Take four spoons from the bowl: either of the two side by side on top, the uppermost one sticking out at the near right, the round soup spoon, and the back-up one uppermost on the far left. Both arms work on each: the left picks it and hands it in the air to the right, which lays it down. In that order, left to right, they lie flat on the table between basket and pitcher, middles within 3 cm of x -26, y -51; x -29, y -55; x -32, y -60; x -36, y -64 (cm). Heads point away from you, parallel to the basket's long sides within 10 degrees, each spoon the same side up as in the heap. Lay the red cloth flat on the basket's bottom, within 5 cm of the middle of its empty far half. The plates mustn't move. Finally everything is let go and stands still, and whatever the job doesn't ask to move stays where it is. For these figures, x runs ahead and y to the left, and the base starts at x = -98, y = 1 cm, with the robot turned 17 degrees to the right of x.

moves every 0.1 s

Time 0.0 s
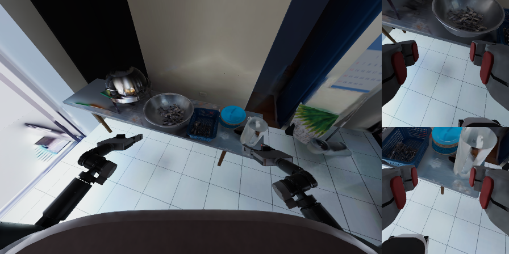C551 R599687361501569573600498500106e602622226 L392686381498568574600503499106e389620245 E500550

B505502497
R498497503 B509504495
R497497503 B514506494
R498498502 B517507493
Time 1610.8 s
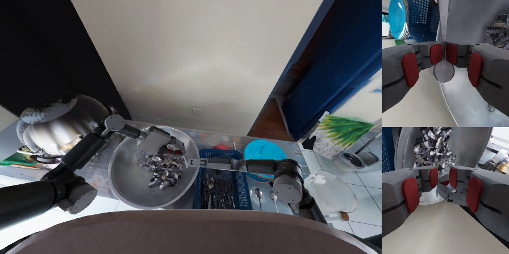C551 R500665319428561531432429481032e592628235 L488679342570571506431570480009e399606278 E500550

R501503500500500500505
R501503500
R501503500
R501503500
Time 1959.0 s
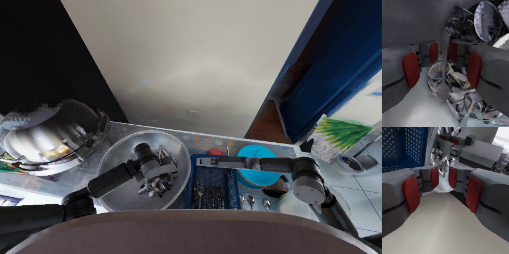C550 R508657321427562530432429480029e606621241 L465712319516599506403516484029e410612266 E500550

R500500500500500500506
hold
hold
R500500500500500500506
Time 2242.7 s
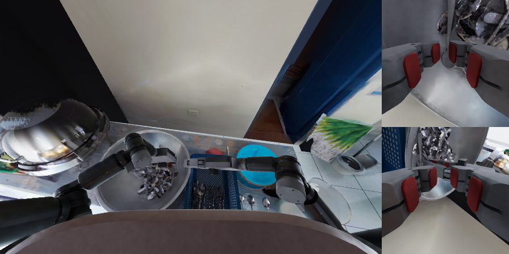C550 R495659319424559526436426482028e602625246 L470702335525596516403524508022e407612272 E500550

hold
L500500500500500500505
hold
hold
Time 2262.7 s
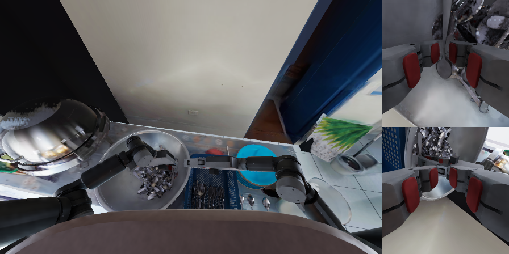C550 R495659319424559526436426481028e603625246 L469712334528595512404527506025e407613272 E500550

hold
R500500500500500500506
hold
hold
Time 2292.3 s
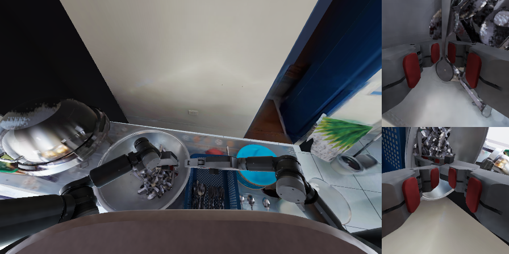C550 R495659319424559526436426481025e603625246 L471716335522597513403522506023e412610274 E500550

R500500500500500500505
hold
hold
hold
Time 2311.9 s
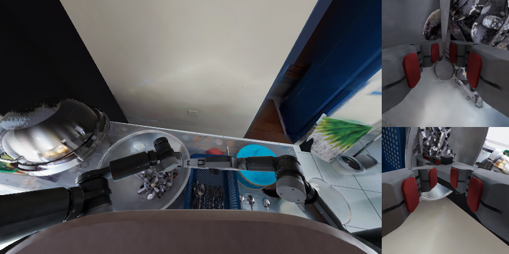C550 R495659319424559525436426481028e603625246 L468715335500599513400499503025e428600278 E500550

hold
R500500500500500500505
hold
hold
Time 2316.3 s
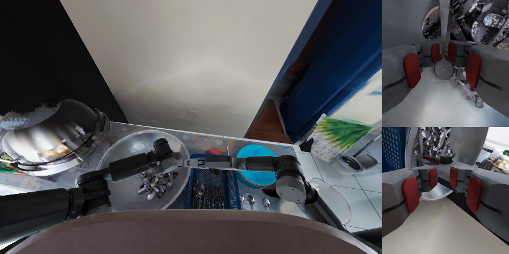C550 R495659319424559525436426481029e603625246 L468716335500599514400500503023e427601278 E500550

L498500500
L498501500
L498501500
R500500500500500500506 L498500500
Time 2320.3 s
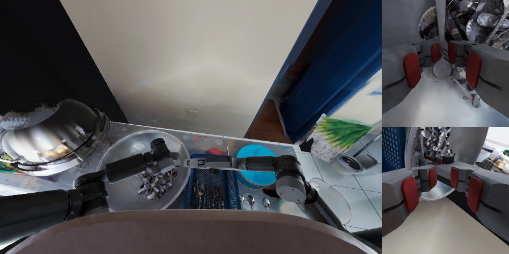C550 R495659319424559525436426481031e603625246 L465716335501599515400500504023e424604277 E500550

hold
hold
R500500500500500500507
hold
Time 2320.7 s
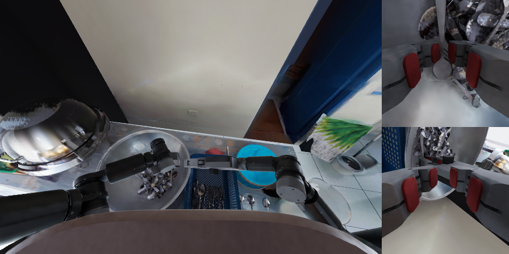C550 R495659319424559525436426481028e603625246 L465716335501599515400500504023e424604277 E500550

hold
R500501500500500500505
hold
hold
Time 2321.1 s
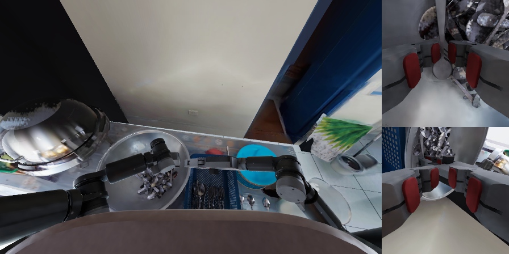C550 R495659319424559526436426481027e603625246 L465716335501599515400500504023e424604277 E500550

R500500500500500500505
hold
hold
hold
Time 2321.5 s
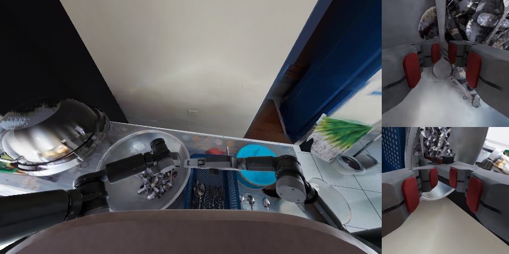C550 R495659319424559526436426481031e603625246 L465716335501599515400500504023e424604277 E500550

R500500500500500500505
hold
hold
R500501500500500500505
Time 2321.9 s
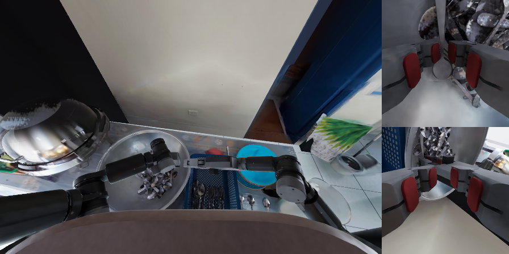C550 R495659319424559526436426481032e603625246 L465716335501599515400500504023e424604277 E500550

hold
hold
hold
hold
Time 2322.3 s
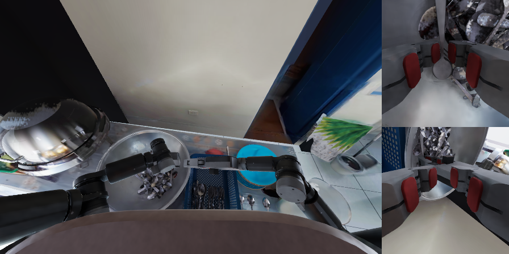C550 R495659319424559526436426481030e603625246 L465716335501599515400500504023e424604277 E500550

hold
hold
R500500500500500500505
hold
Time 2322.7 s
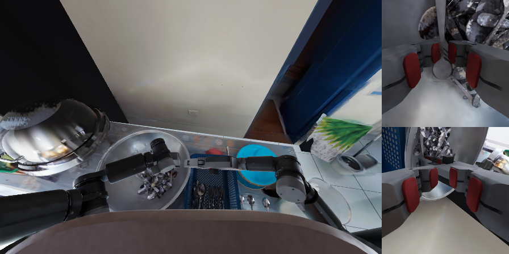C550 R495659319424559526436426481028e603625246 L465716335501599515400500504023e424604277 E500550

hold
R500500500500500500506
hold
hold
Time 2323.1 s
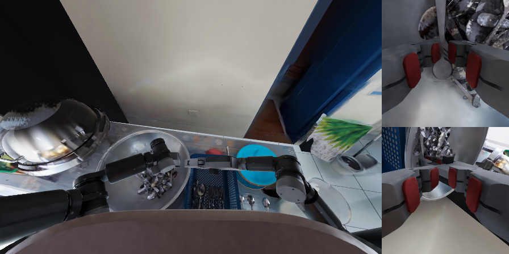C550 R495659319424559526436426481029e603625246 L465716335501599515400500504023e424604277 E500550

R500500500500500500507
hold
hold
R500500500500500500506
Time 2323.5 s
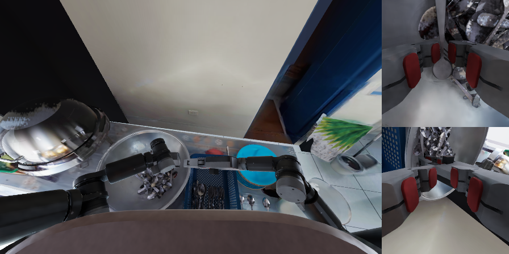C550 R495659319424559526436426481032e603625246 L465716335501599515400500504023e424604277 E500550

hold
hold
R500501500500500500505
hold
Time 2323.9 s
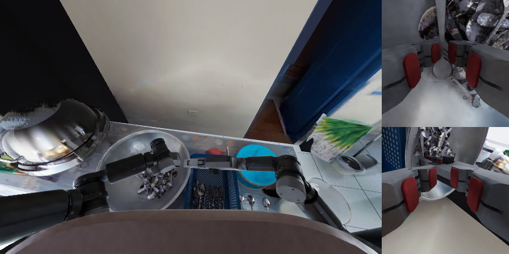C550 R495659319424559525436426481029e603625246 L465716335501599515400500504023e424604277 E500550

hold
hold
hold
hold
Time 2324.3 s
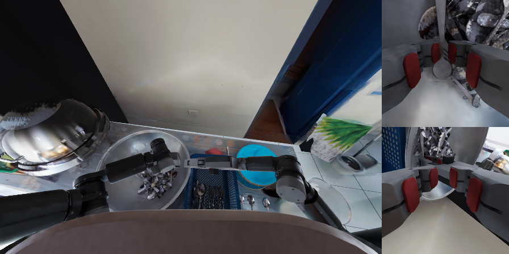C550 R495659319424559525436426481027e603625246 L465716335501599515400500504023e424604277 E500550

hold
R500500500500500500505
hold
hold
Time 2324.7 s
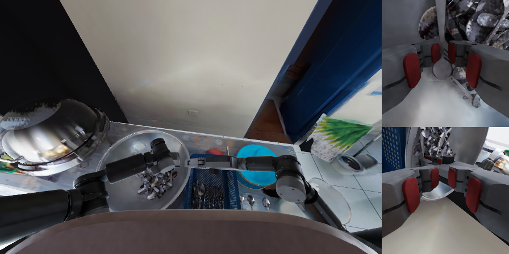C550 R495659319424559526436426481029e603625246 L465716335501599515400500504023e424604277 E500550

R500500500500500500507
hold
hold
hold
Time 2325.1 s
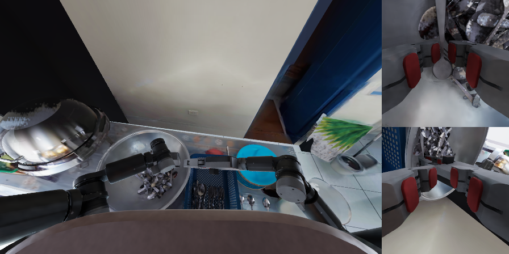C550 R495659319424559526436426481032e603625246 L465716335501599515400500504023e424604277 E500550

hold
hold
hold
hold
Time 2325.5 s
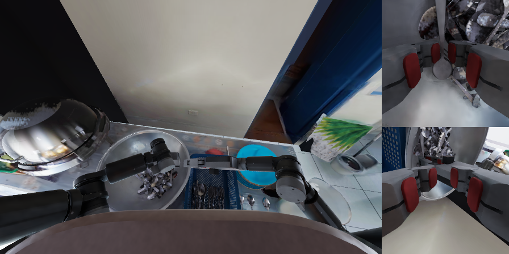C550 R495659319424559526436426481030e603625246 L465716335501599515400500504023e424604277 E500550

hold
hold
hold
hold
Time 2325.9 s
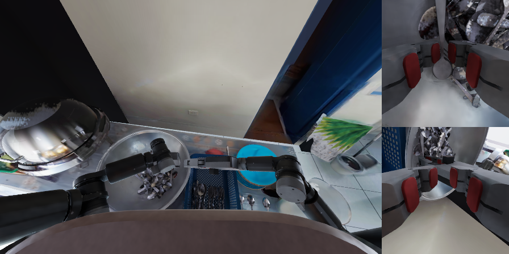C550 R495659319424559526436426481028e603625246 L465716335501599515400500504023e424604277 E500550

L500501500500500498500
R500500500500500500506 L501501499499500497500
L500501499499500497500
L502500500499500497500
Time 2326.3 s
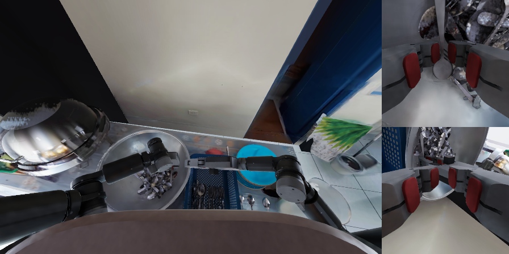C550 R496659319424560525436426481028e603625246 L465716335504599514400503504023e422605277 E500550

R500501500500500500507 L500501499499500497500
L501500499499500497500
hold
R500500500500500500506
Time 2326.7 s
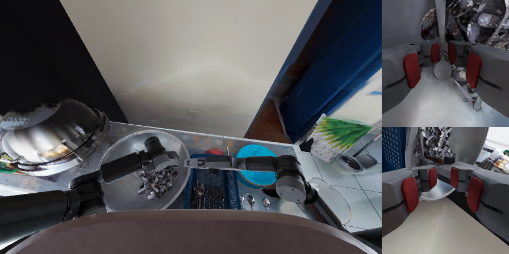C550 R495659319424559525436426481032e603625246 L466716335506599513400506504023e420606277 E500550

hold
hold
R500501500500500500505
hold
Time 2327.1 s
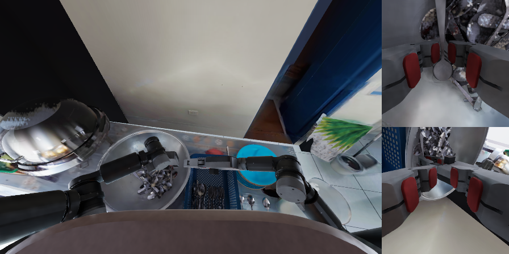C550 R495659319424559526436426481029e603625246 L466716335507599513400506504023e420606277 E500550

hold
hold
hold
hold
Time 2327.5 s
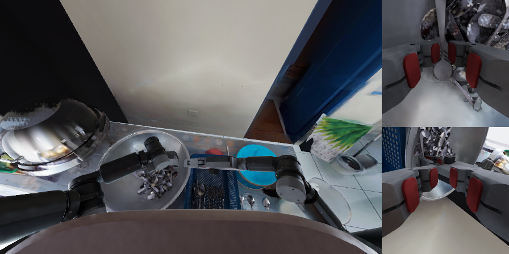C550 R495659319424559526436426481028e603625246 L466716335507599513400506504023e420606277 E500550

hold
R500500500500500500505
hold
hold
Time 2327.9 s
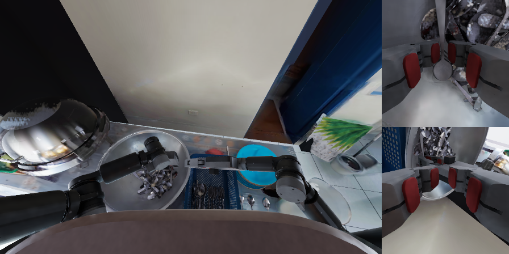C550 R495659319424559526436426481029e603625246 L466716335507599513400506504023e420606277 E500550

R500500500500500500505
hold
hold
hold
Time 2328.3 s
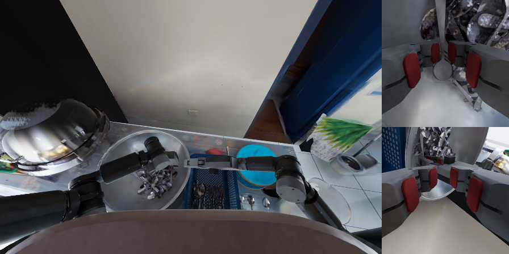C550 R495659319424559526436426481031e603625246 L466716335507599513400506504023e420606277 E500550

hold
hold
hold
R500501500500500500505
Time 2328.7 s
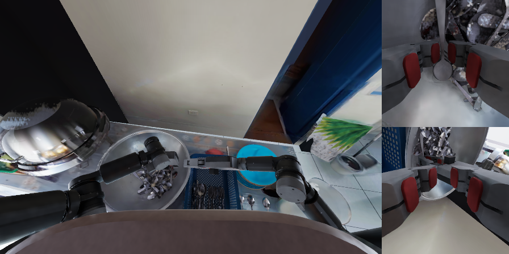C550 R495659319424559526436426481033e603625246 L466716335507599513400506504023e420606277 E500550

hold
hold
R500500500500500500506
hold
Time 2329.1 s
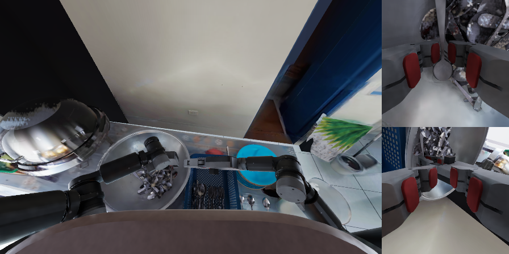C550 R495659319424559526436426481028e603625246 L466716335507599513400506504023e420606277 E500550

hold
R500500500500500500506
hold
hold
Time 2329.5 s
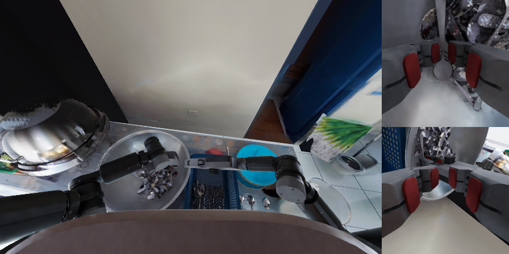C550 R495659319424559526436426481028e603625246 L466716335507599513400506504023e420606277 E500550

hold
hold
hold
hold
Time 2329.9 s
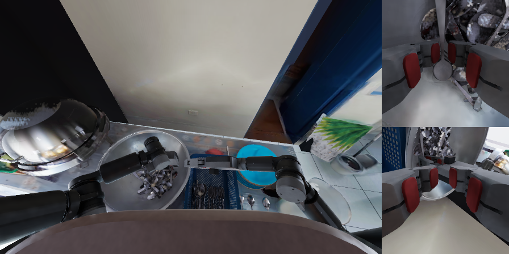C550 R495659319424559526436426481030e603625246 L466716335507599513400506504023e420606277 E500550

R500501500500500500505
hold
hold
R500500500500500500506
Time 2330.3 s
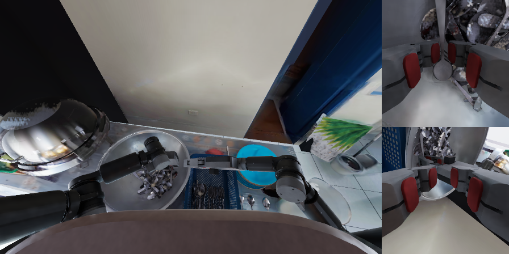C550 R495659319424559526436426481033e603625246 L466716335507599513400506504023e420606277 E500550

hold
hold
R500500500500500500505
R500501499
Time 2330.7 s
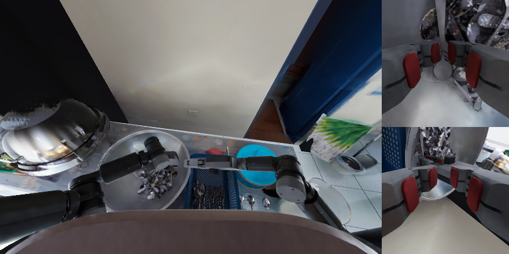C550 R496659319424559526436426481028e603625246 L466716335507599513400506504023e420606277 E500550

hold
hold
hold
hold
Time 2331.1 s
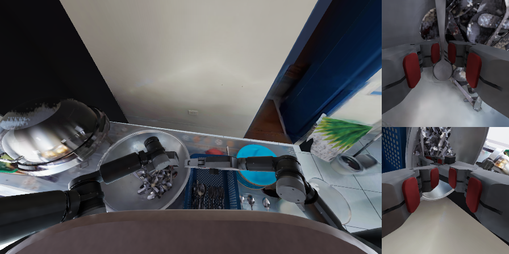C550 R496659319424560526436426481025e603625246 L466716335507599513400506504023e420606277 E500550

hold
R500500500500500500505
hold
hold
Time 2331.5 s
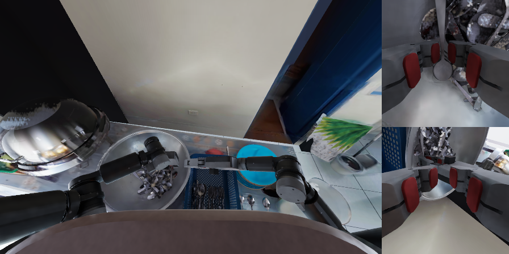C550 R496659319424560526436426481031e603625246 L466716335507599513400506504023e420606277 E500550

hold
hold
hold
R500500500500500500506
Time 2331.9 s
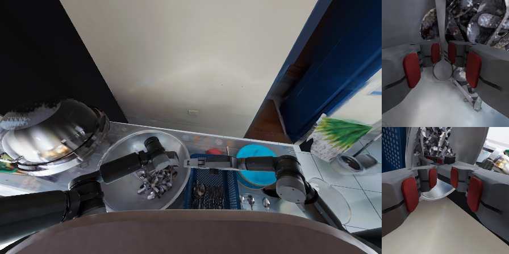C550 R496659319424559526436426481032e603625246 L466716335507599513400506504023e420606277 E500550

hold
hold
R500501500500500500506
hold
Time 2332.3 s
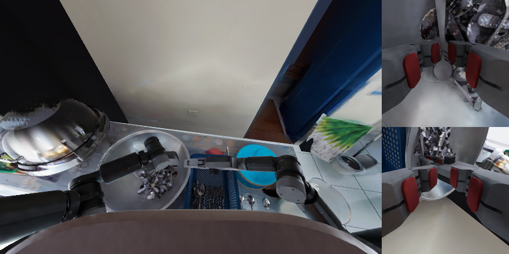C550 R496659319424559526436426481029e603625246 L466716335507599513400506504023e420606277 E500550

hold
hold
hold
hold
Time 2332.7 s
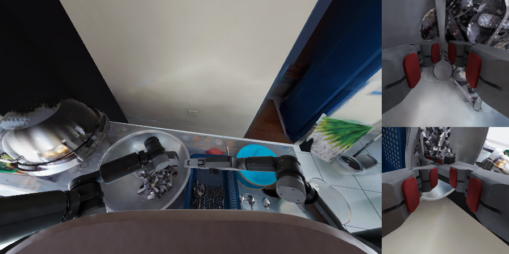C550 R496659319424559526436426481027e603625246 L466716335507599513400506504023e420606277 E500550

hold
R500500501500500500506
hold
hold
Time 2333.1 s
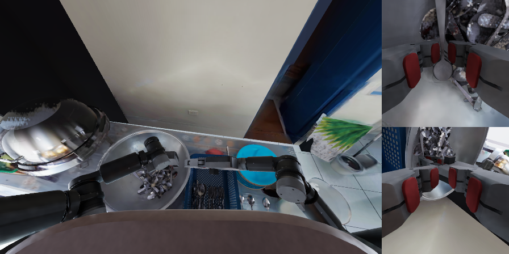C550 R495659319424559526436426481029e603625246 L466716335507599513400506504023e420606277 E500550

R500500500500500500506
hold
hold
R500501500500500500507
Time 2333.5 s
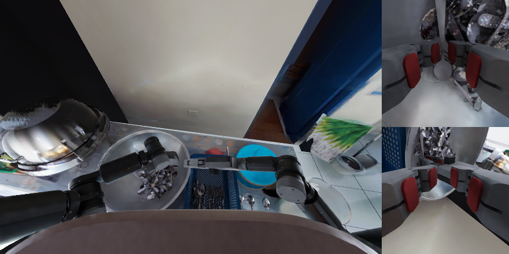C550 R495659319424559526436426481032e603625246 L466716335507599513400506504023e420606277 E500550

hold
hold
R500500500500500500505
hold
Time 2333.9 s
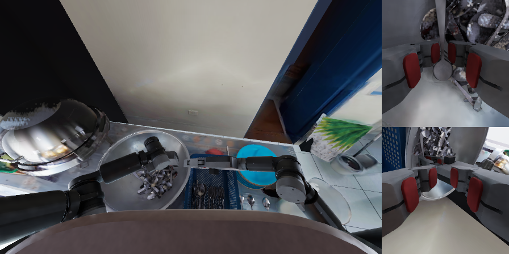C550 R495659319424559526436426481032e603625246 L466716335507599513400506504023e420606277 E500550

hold
hold
hold
hold
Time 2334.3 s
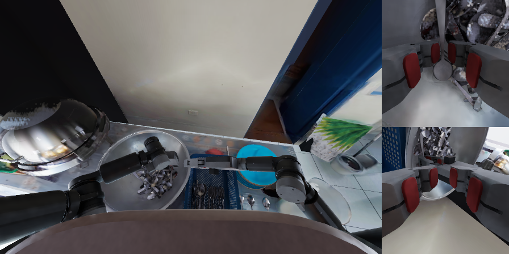C550 R495659319424559526436426481029e603625246 L466716335507599513400506504023e420606277 E500550

hold
R500500500500500500505
hold
hold
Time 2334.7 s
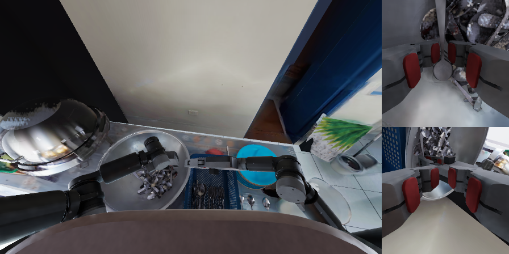C550 R495659319424559526436426481028e603625246 L466716335507599513400506504023e420606277 E500550

R500500500500500500506
hold
hold
R500501500500500500505
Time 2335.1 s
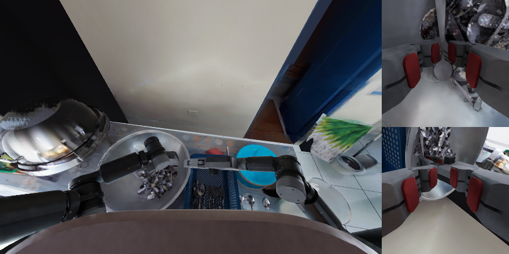C550 R495659319424559526436426481031e603625246 L466716335507599513400506504023e420606277 E500550

hold
hold
hold
R500500500500500500506
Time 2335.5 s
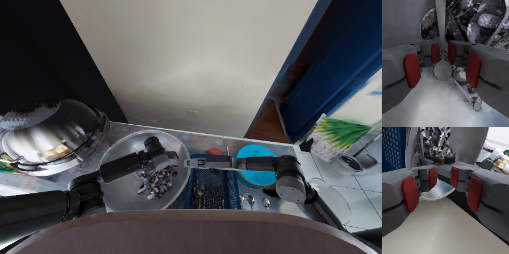C550 R495659319424559526436426481033e603625246 L466716335507599513400506504023e420606277 E500550

hold
hold
R500500500500500500506
hold
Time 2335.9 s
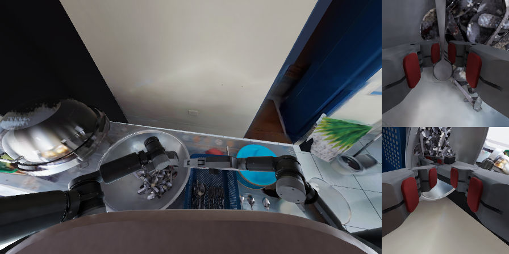C550 R495659319424559526436426481029e603625246 L466716335507599513400506504023e420606277 E500550

L501500500500498498496
L503500500500497497500
hold
hold
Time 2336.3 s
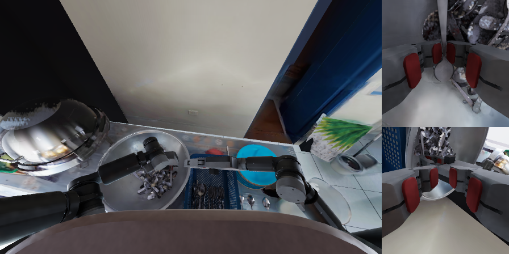C550 R495659319424559526436426481027e603625246 L466716335508599512400508502018e419607276 E500550

hold
R500501500500500500505
hold
hold
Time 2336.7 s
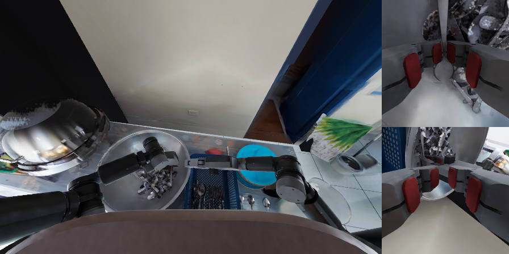C550 R495659319424559526436426481028e603625246 L466716335509599513400508501018e419607276 E500550

R500500500500500500507
hold
hold
R500501500500500500506
